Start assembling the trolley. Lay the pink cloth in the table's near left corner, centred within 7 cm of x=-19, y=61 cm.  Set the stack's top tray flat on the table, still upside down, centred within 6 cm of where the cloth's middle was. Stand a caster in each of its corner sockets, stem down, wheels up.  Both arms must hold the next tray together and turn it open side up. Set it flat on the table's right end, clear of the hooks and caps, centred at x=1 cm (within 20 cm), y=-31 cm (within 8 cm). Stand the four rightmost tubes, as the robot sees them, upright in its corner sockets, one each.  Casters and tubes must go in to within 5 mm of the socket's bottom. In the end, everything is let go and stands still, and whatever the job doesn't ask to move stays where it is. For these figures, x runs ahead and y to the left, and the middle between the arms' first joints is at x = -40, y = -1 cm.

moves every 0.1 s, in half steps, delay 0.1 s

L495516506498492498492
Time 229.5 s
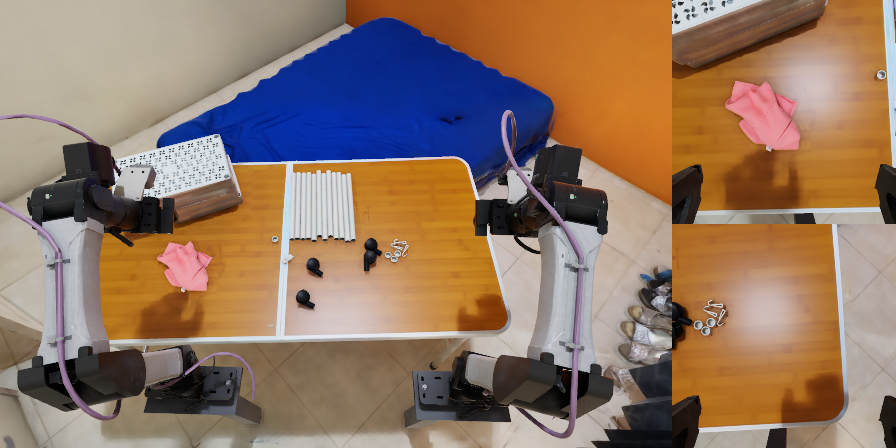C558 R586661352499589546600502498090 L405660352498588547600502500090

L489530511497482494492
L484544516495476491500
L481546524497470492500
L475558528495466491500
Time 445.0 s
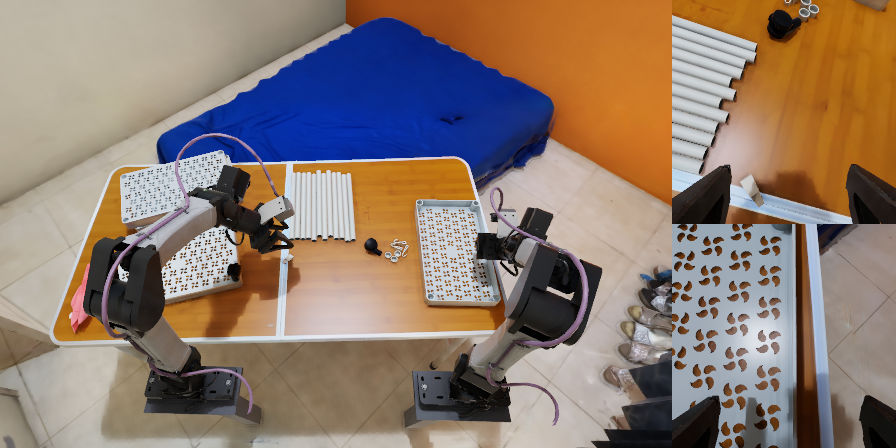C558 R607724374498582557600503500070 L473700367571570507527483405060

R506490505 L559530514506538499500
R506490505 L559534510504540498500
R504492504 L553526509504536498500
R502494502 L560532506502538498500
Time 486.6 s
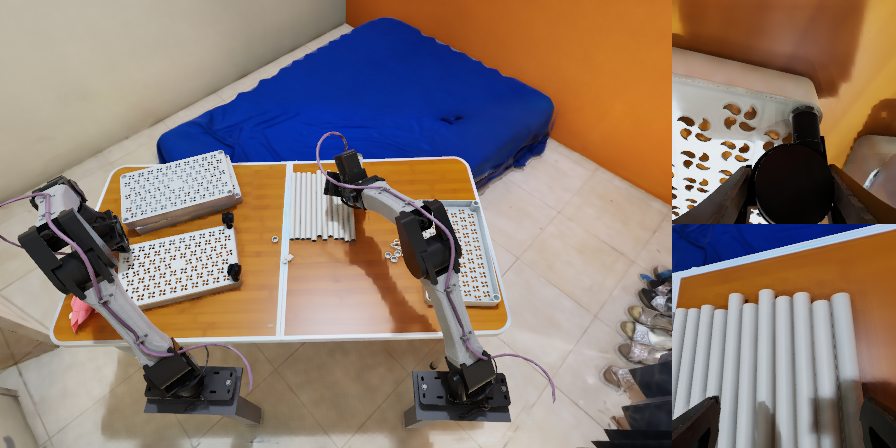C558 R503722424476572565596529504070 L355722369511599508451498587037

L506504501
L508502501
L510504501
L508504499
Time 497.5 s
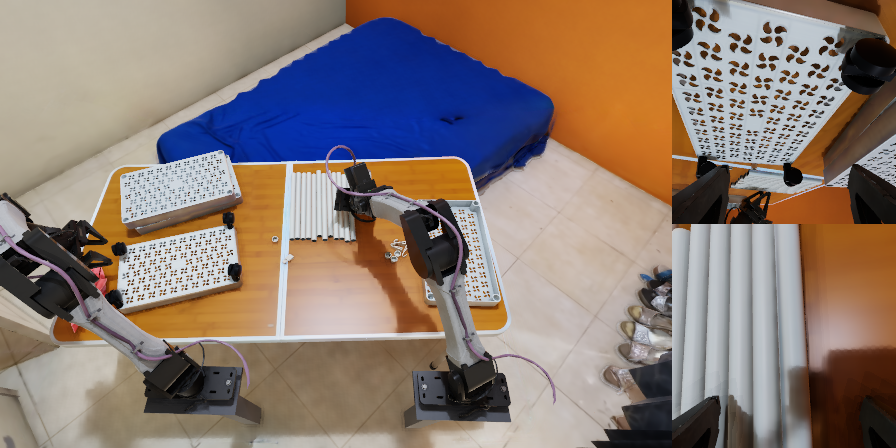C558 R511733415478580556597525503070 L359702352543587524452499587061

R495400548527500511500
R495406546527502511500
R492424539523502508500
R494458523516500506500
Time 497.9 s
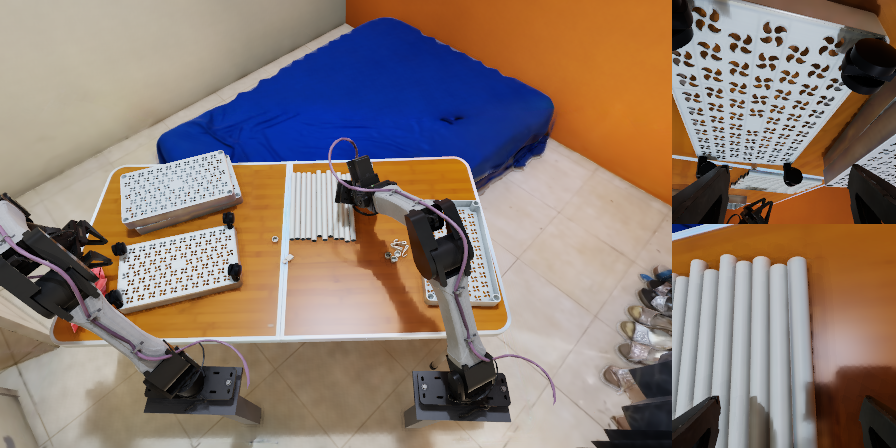C558 R511724419475575561596528505070 L359702352543587524452499587061

R495492508
R500512498
R503518494
R503518494
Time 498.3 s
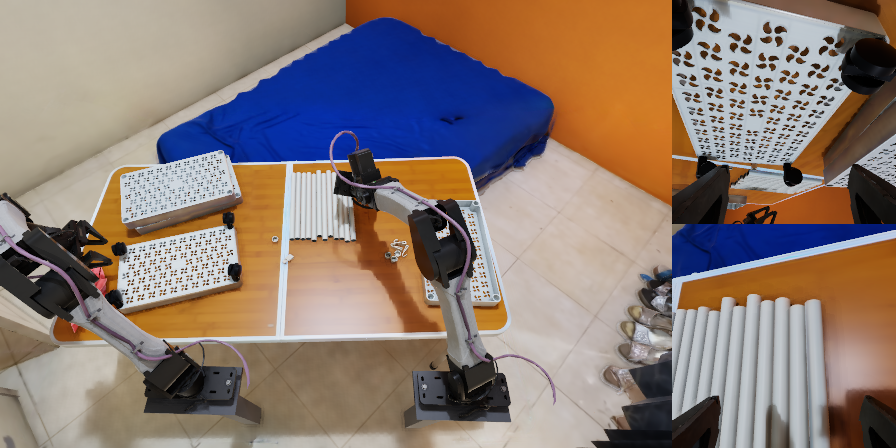C558 R510718422473570566595530507070 L359702352543587524452499587061

R503518494
R503518494
R503516494
R503518494
R503516494
R502514496
R502510498
R500508500
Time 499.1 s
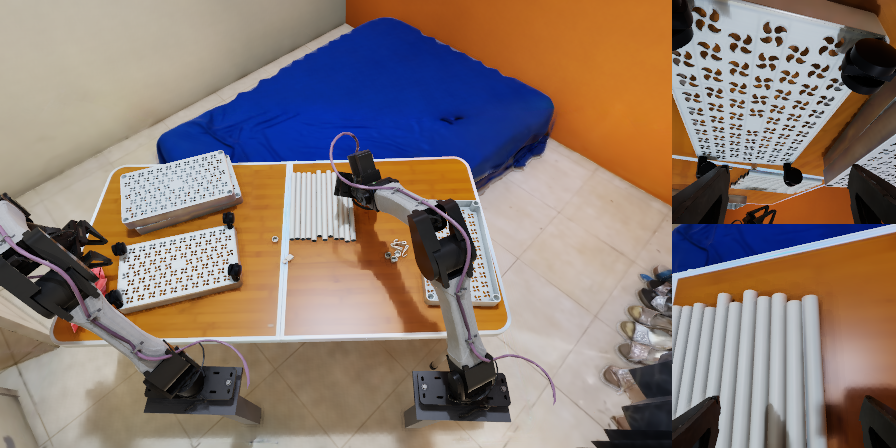C558 R510719421474571565595530506070 L359702352543587524452499587061

R500508500
R500508500
R500508500
R500508500
R492510497
R486510497496502500500
R478508498
R470504499
R464496498
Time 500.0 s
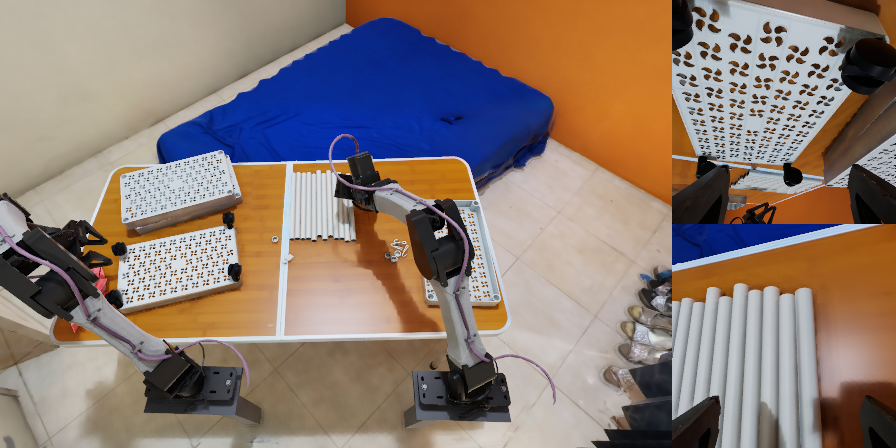C558 R510722421475572565596528505070 L359702352543587524452499587061

R462490498
R472488499
R476490500500500502500
R478492500
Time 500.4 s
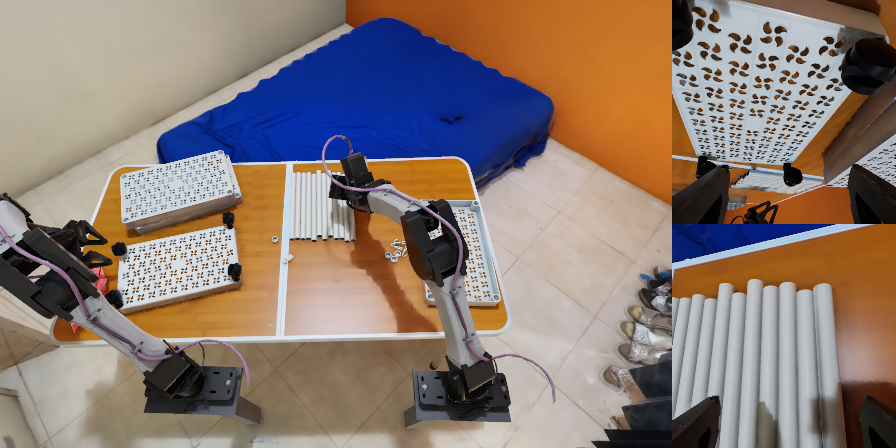C558 R507722421475572565596528505070 L359702352543587524452499587061

R474494499
R474494497
R478492496500498502500
R482490498
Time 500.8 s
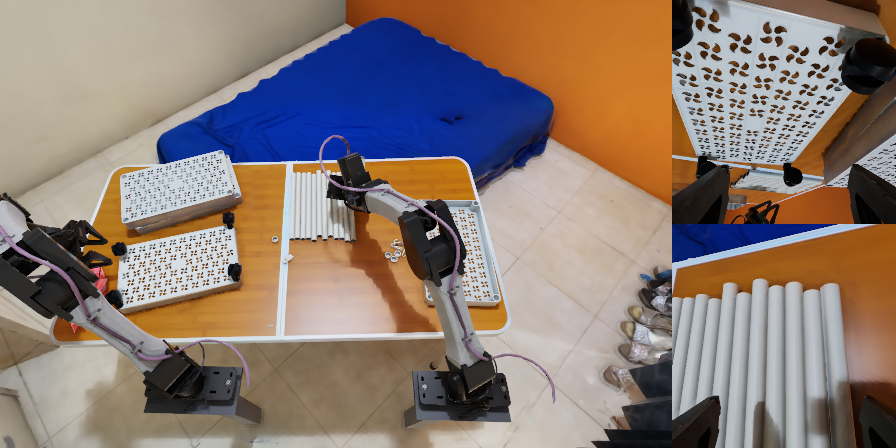C558 R505723421475572565596528506070 L359702352543587524452499587061

R486490499
R488488499
R488490499
R486490499
R488490499
R490492499
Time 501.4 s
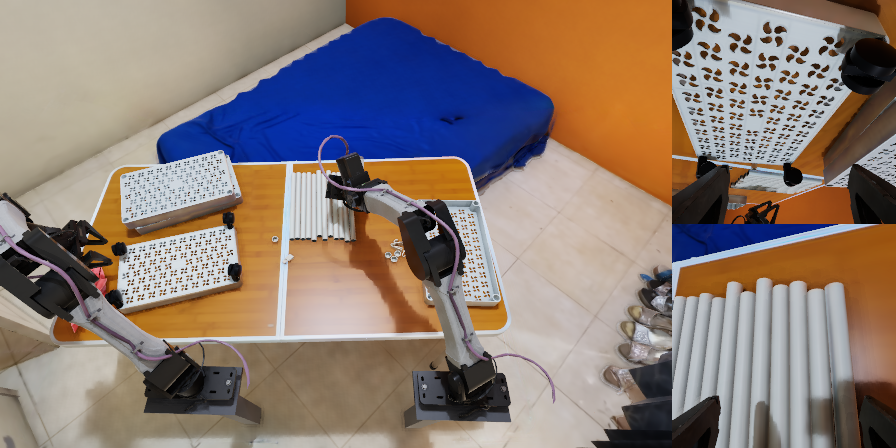C558 R504722421474572565596528506070 L359702352543587524452499587061

R494498497
hold
hold
hold
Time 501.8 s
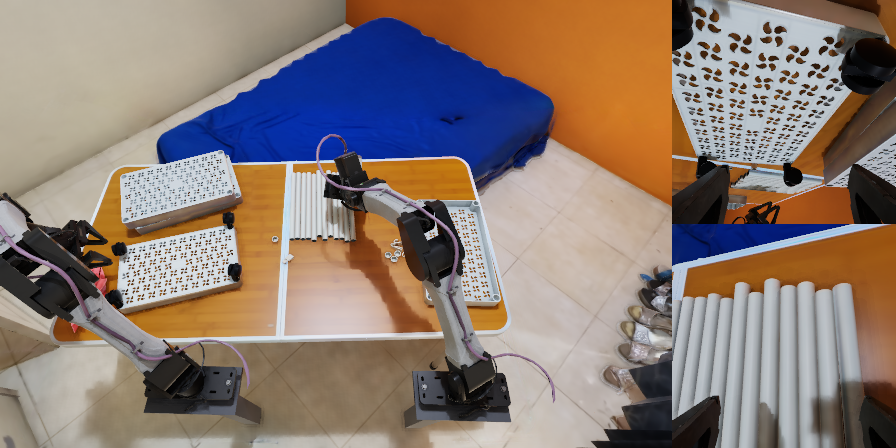C558 R503721421474572564596529506070 L359702352543587524452499587061

hold
R496506502
R494512501504500502500
R494522501
R494528501
R498530498
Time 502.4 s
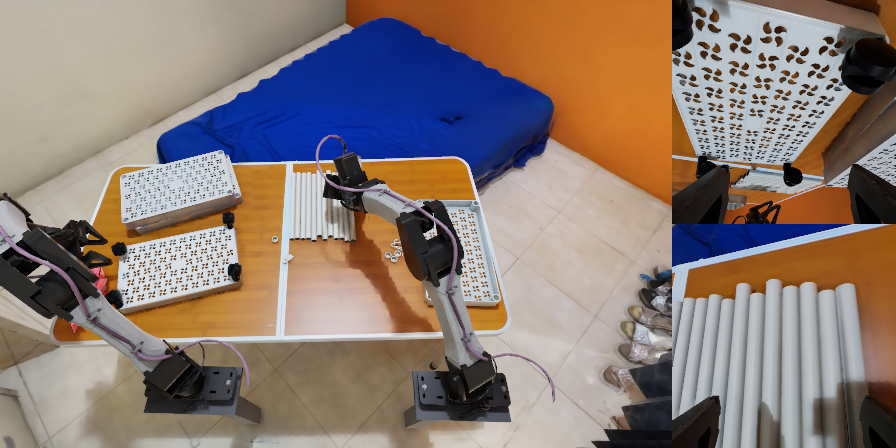C558 R502722421473571565595530506070 L359702352543587524452499587061

R502534496
R503534494
R502528496
R503528494498500498500
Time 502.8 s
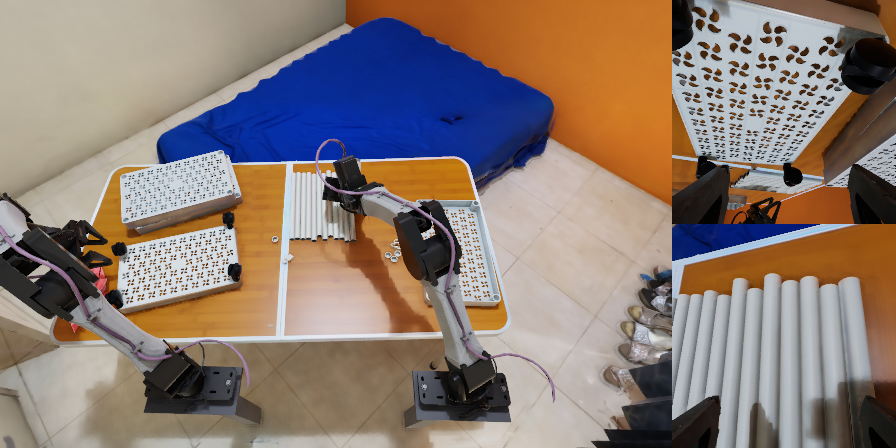C558 R502725421473571565595530507070 L359702352543587524452499587061

R503528494
R503526494
R503524494
R502522496
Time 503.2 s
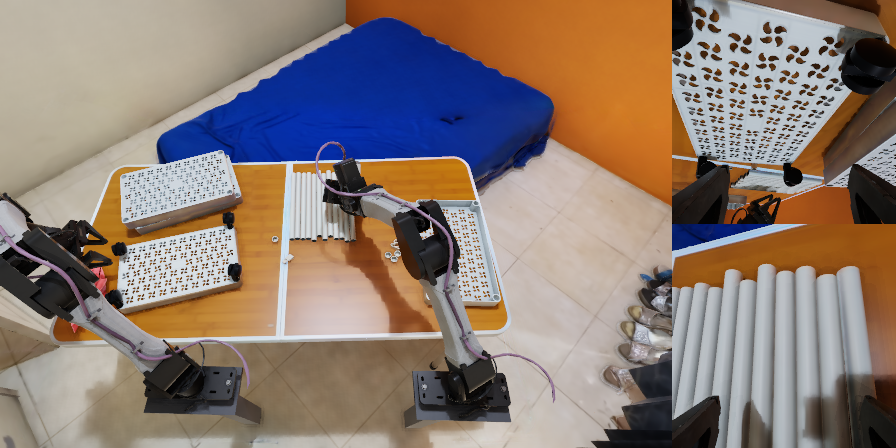C558 R502728421474572564595529506070 L359702352543587524452499587061

R503520494
R503520494
R505518492
R505518494
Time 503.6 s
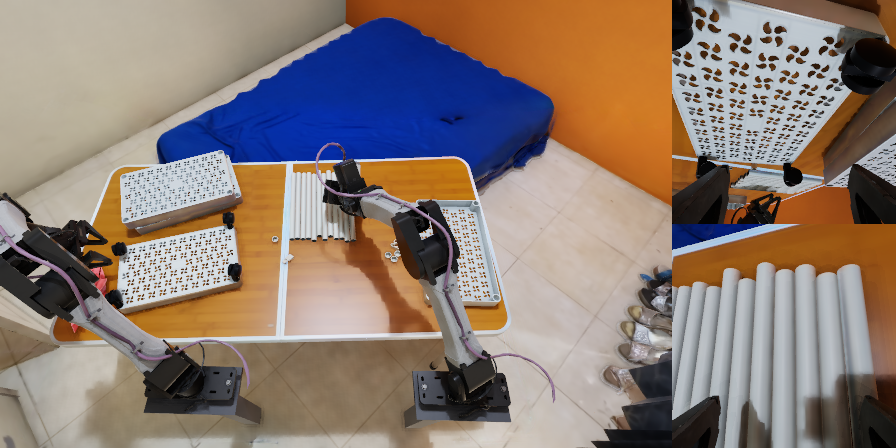C558 R502728421473571565595530506070 L359702352543587524452499587061

R505516494
R505516494
R505514494
R502508496
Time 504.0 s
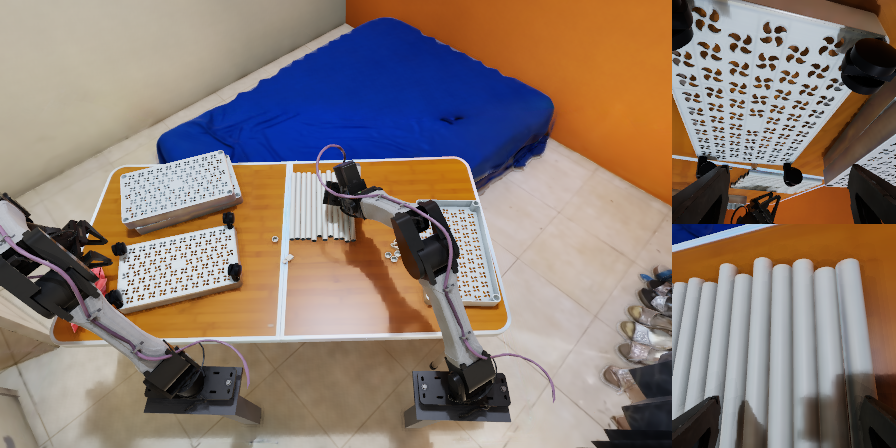C558 R502729421473571565595530506070 L359702352543587524452499587061

R502508496
R505508494
R505508494
R505508494
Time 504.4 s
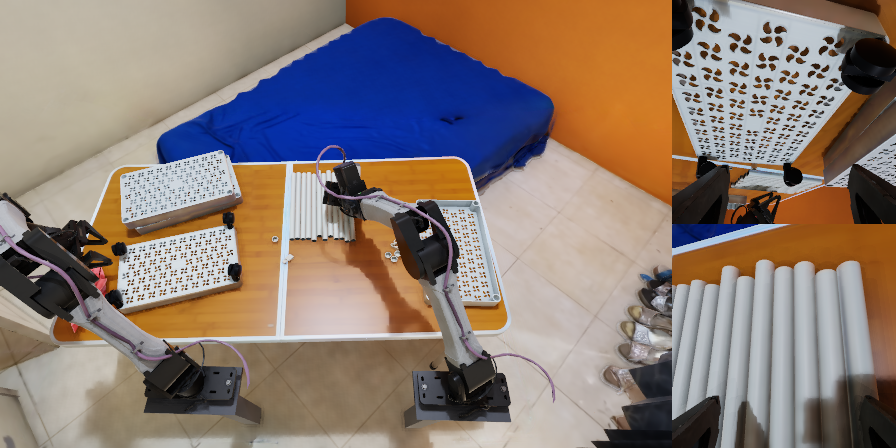C558 R502729421473570566595530507070 L359702352543587524452499587061

R505508494
R505508494
R505508494
R505508494
R504508496
R504508496
R505508494
R504506496
R504506496
R502506496
R502506496
R502506496
R502506496
R502506496
R504504498
R506504499
R512504499
R518504500
R520504498
R522504496
R528504497
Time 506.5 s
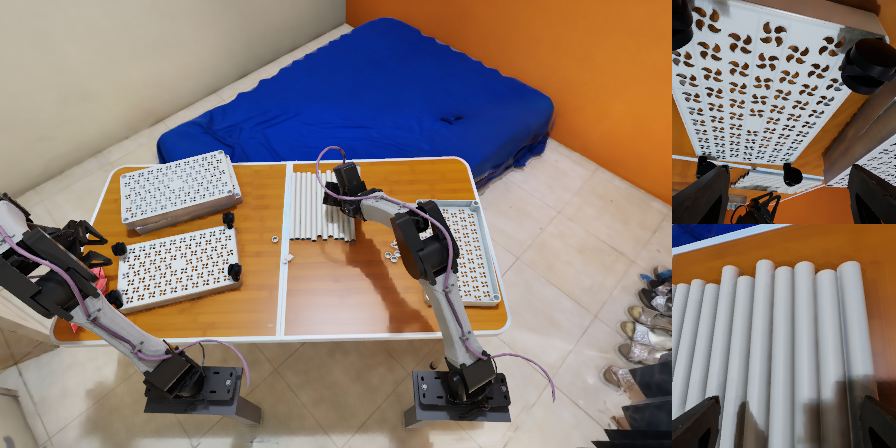C558 R502729421473570566595530507070 L359702352543587524452499587061

R532502497
R530494497496498502500
R519482494
R505446509505496507500
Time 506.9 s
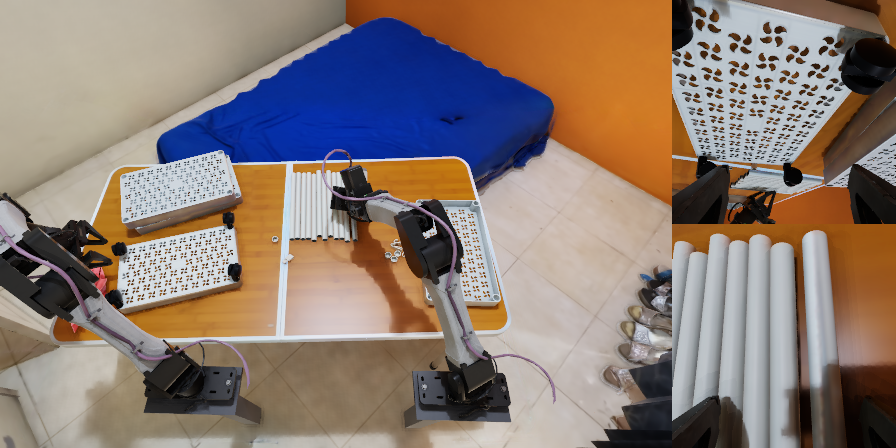C558 R508734419477574563597526504070 L359702352543587524452499587061

R509438509505498507500
R509426513507498507500
R508416517511498507500
R504404524515498510500
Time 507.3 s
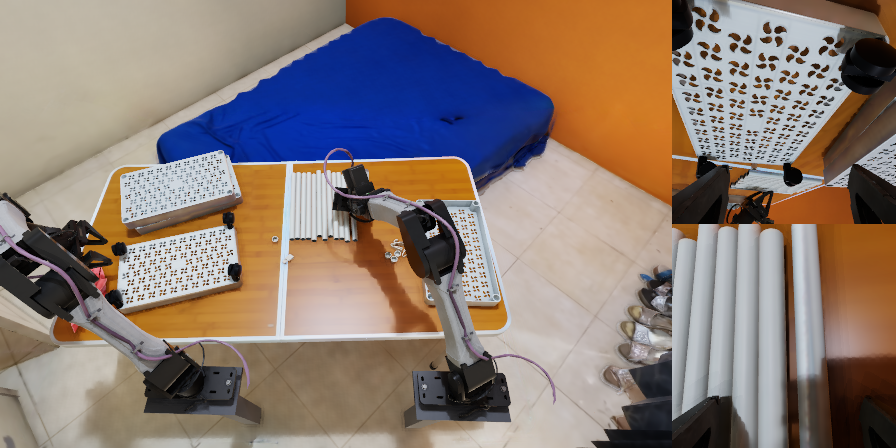C558 R510734417478578559597524504070 L359702352543587524452499587061

R499392532521498512500
R492392537523498514500
R486392541527498515500
R481392544529498515500
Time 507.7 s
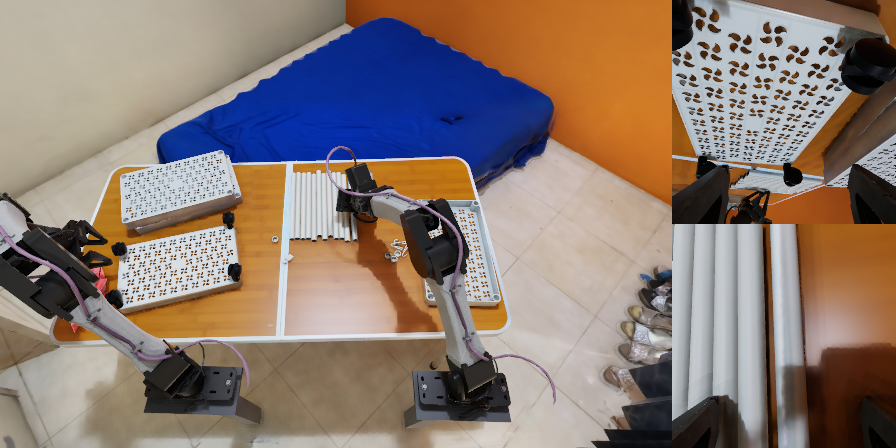C558 R513734415480581555597523502070 L359702352543587524452499587061

R481392546531498515500
R479392546531498515500
R479392546530498517500
R479398544529498515500
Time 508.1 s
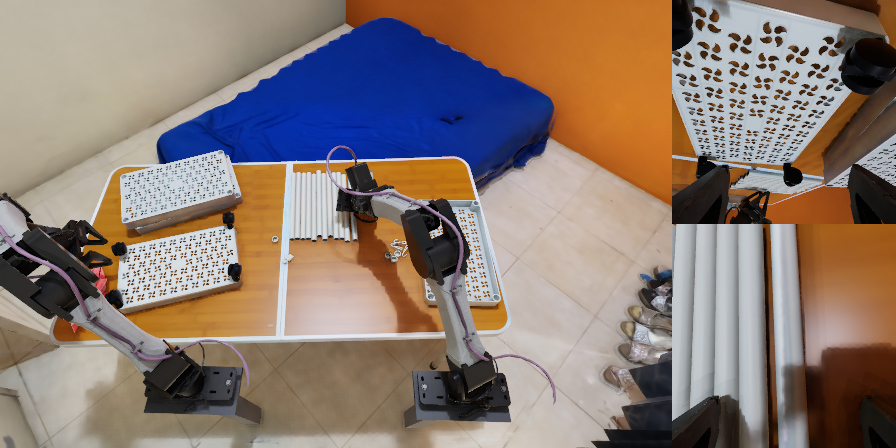C558 R512732415479581555597523502070 L359702352543587524452499587061

R484416541525498513500
R487446533519498510500
R492478519512498505500
R497502506
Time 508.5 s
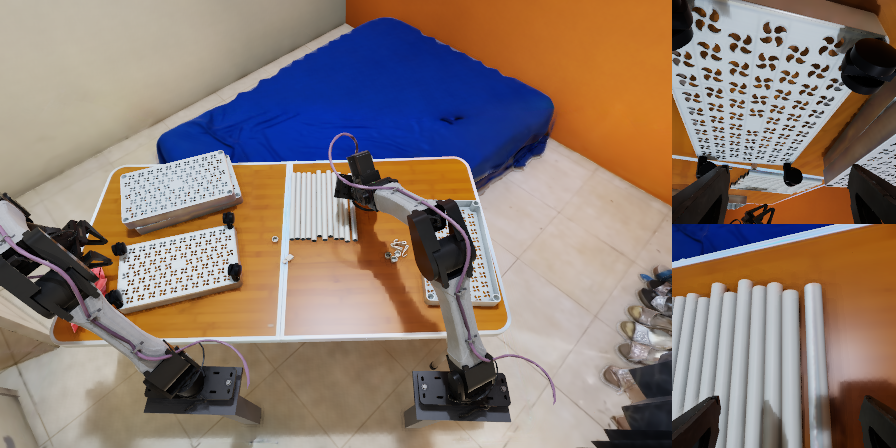C558 R510720420474572564596529506070 L359702352543587524452499587061

R498510500
R500512498
R501516494
R503516494
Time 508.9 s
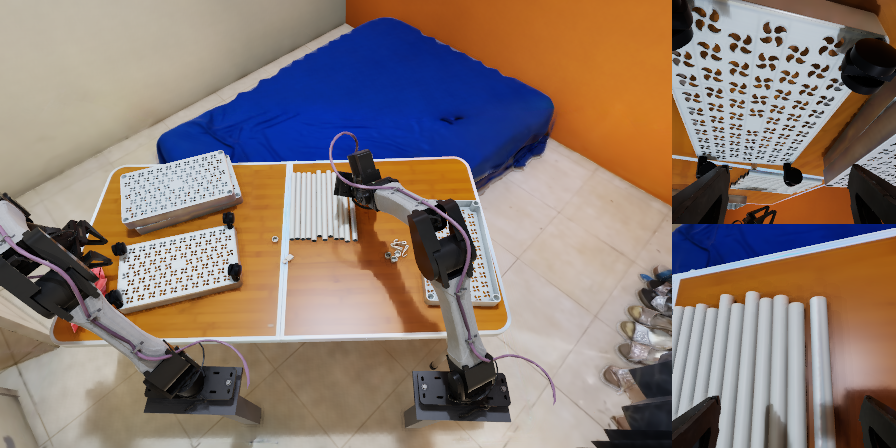C558 R510719421473571566595529507070 L359702352543587524452499587061

R503516494
R503516494
R503514494
R503514494
R502512496
R500510498
R500506500
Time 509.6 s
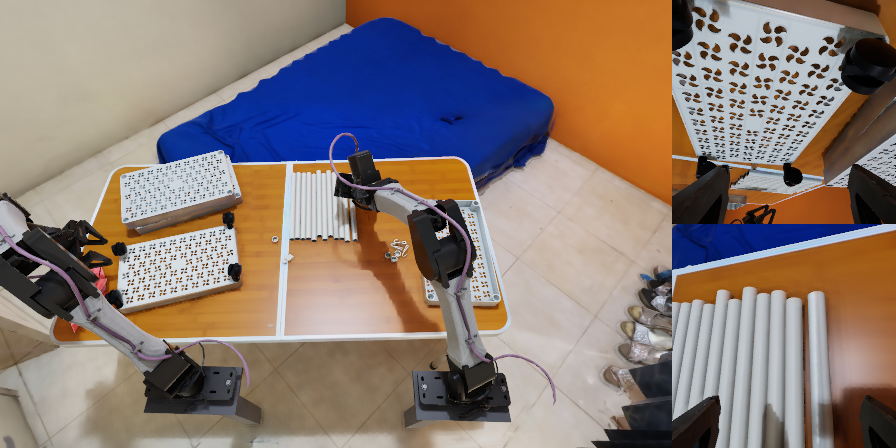C558 R510720421473571565595529507070 L359702352543587524452499587061

R500506500
R500506500
R500506500
R494508499498502500500
R488508499
R480510498
R478510502
R472504501
R470500501
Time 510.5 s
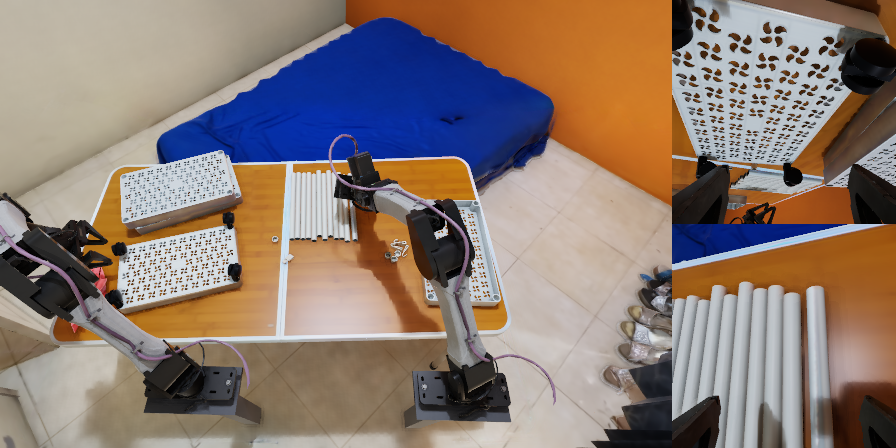C558 R510721421474572564596529507070 L359702352543587524452499587061

R470496499
R472498501
R476500502
R482500500
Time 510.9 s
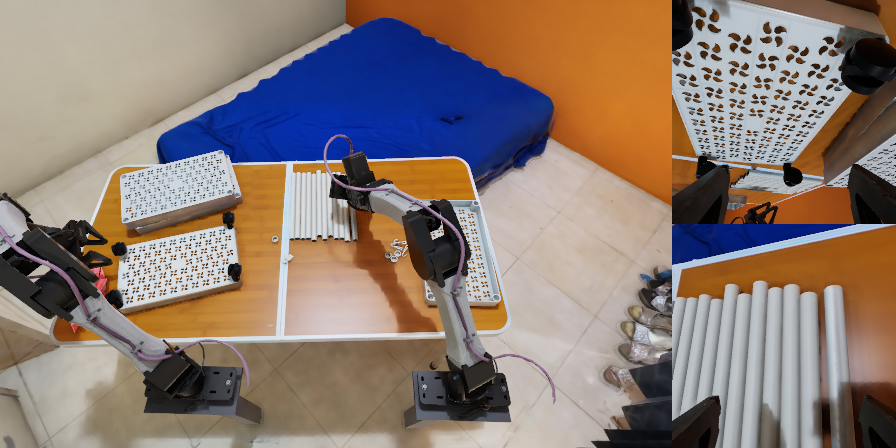C558 R506721421473571564595529508070 L359702352543587524452499587061

R486500499
R490500499
R490498501
R490498501
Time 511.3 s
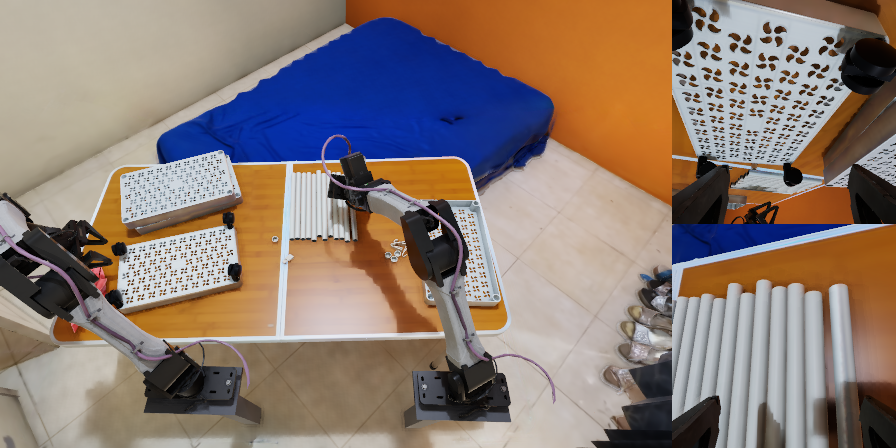C558 R505722421473572564595529507070 L359702352543587524452499587061

R490498501
R490500499
R494500497
hold
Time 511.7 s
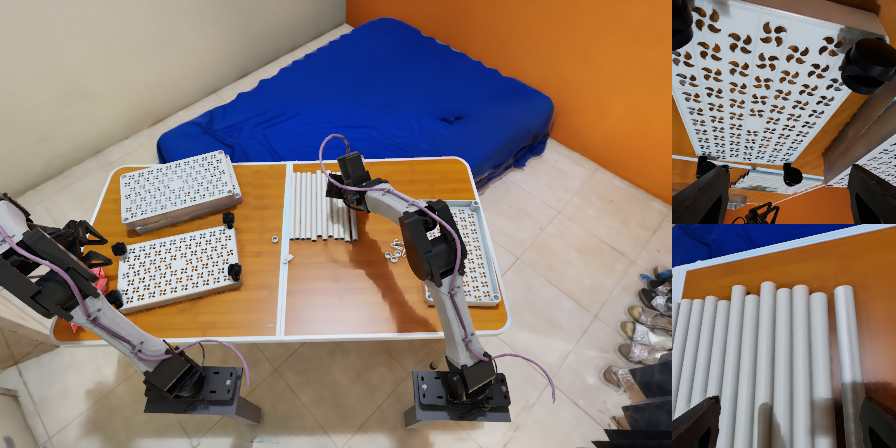C558 R504721421474572565595529507070 L359702352543587524452499587061

hold
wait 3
R498506502
R496512504502500500500
R496522504
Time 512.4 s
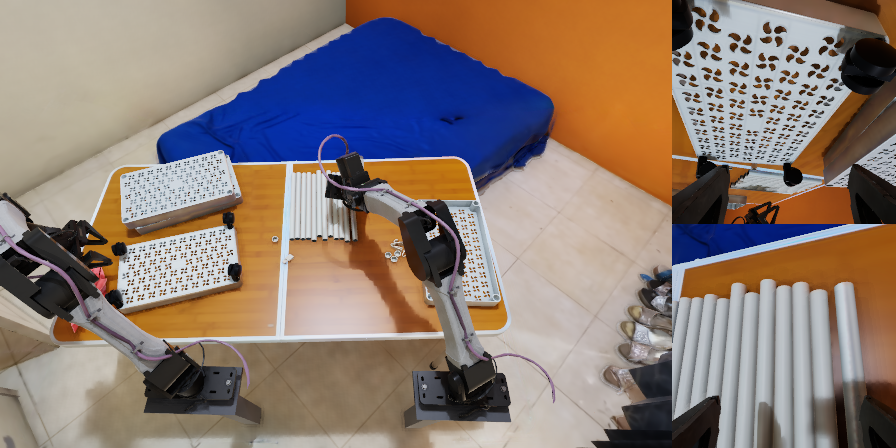C558 R504722421474572564595529506070 L359702352543587524452499587061

R496526504
R496518504
R496518502
R496518500
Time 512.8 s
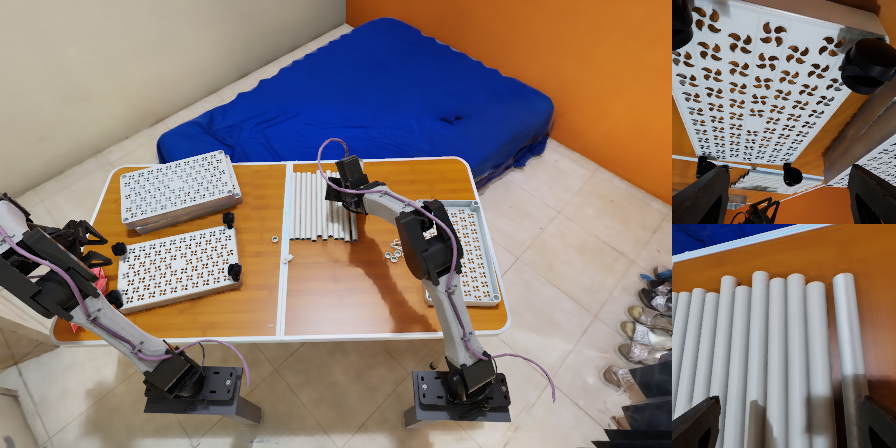C558 R504725421475572564596529505070 L359702352543587524452499587061

R498518498
R499524494
R501528492
R501528490
